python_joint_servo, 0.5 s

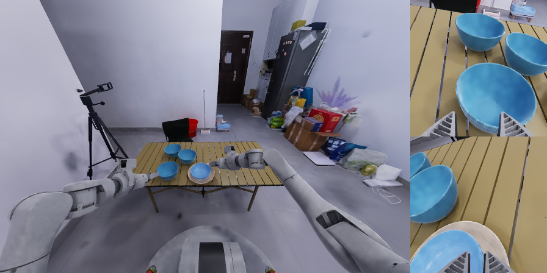R joints -30 -28 -19 -102 80 -60 -25, 610 -19 72, 54 54 -64, 30 -84 -45, 14. L joints 69 17 -32 -143 -55 79 9, 487 315 120, 77 -15 -61, -3 -98 20, 44. Base. Camera 38 25 629, 86 0 -50, 0 -100 0
right.servo_j([-0.530, -0.481, -0.336, -1.774, 1.388, -1.047, -0.429])
right.gripper.move(0.014)
left.servo_j([1.202, 0.301, -0.560, -2.490, -0.953, 1.380, 0.156])
left.gripper.move(0.044)
base.move(0.000, 0.000, 0.000)

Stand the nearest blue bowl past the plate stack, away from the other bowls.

right.servo_j([-0.802, -0.581, -0.064, -2.159, 1.556, -1.049, -0.685])
right.gripper.move(0.028)
left.servo_j([1.021, 0.563, -0.486, -2.165, -1.284, 1.350, 0.368])
left.gripper.move(0.032)
